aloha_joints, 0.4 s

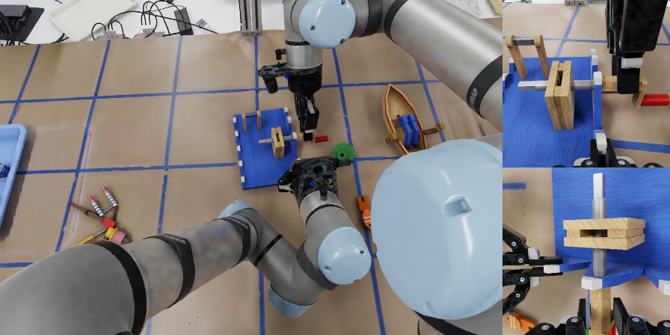R joints 100 -44 61 -78 -89 -87, 599 -125 68, -50 -8 -86, 85 10 -51, 29. L joints -136 -135 -105 8 129 -38, 521 -104 46, 78 9 -61, 12 -99 0, 10. Camera 226 -16 698, 41 4 -91, -2 -100 -5
[-2.367, -2.349, -1.835, 0.143, 2.248, -0.664, 0.11, 1.754, -0.765, 1.073, -1.365, -1.552, -1.515, 0.33]

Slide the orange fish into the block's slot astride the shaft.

[-2.367, -2.349, -1.835, 0.143, 2.248, -0.664, 0.00, 1.725, -0.814, 1.067, -1.338, -1.558, -1.488, 0.33]
